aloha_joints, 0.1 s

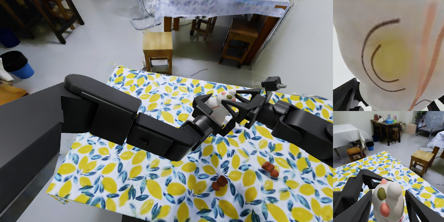R joints -10 56 41 -116 -50 1 8, 486 -166 280, 68 68 -27, 70 -71 -5, 51. L joints 54 -5 -116 94 -103 -55 -33, 494 -160 229, 70 -72 -2, 72 70 4, 99. Torso joints 20. Base. Camera 219 24 646, 52 1 -86, 1 -100 0
[0.945, -0.082, -2.020, 1.634, -1.796, -0.959, -0.577, 0.99, -0.170, 0.984, 0.724, -2.016, -0.870, 0.012, 0.132, 0.51, 0.020, 0.000, 0.000, 0.000]

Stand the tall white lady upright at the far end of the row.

[0.945, -0.082, -2.020, 1.634, -1.793, -0.959, -0.576, 1.00, -0.170, 0.984, 0.724, -2.016, -0.869, 0.012, 0.129, 0.11, 0.020, 0.000, 0.000, 0.001]
